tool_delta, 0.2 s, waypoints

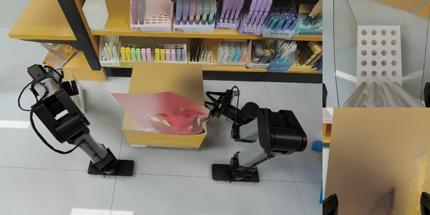R 205 693 445, -81 -3 58, 1 100 6, 84. L -473 737 516, -15 84 51, 96 -1 29, 98. Camera 857, 0 87 50, 100 0 0

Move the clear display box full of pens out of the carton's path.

R499500500500501500501 L502501516499503500501
